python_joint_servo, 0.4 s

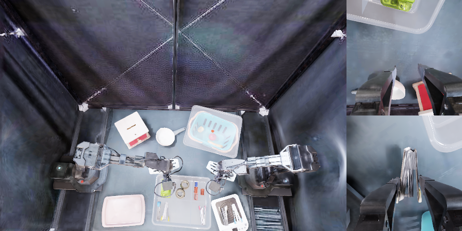R joints -1 -15 52 -1 52 -63, 11 -256 49, 1 -2 -100, 46 89 -2, 28. L joints -1 19 0 11 77 70, 38 55 104, 20 12 -97, -26 96 6, 34. Camera -222 1 1250, 44 0 -90, 2 -100 1
right.servo_j([-0.024, -0.255, 0.911, -0.012, 0.916, -1.106])
right.gripper.move(0.028)
left.servo_j([-0.021, 0.336, 0.002, 0.193, 1.349, 1.223])
left.gripper.move(0.034)

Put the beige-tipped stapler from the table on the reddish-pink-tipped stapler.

right.servo_j([0.133, -0.311, 0.725, -0.007, 1.138, -1.032])
right.gripper.move(0.000)
left.servo_j([0.117, 0.152, 0.301, 0.358, 1.310, 1.041])
left.gripper.move(0.043)
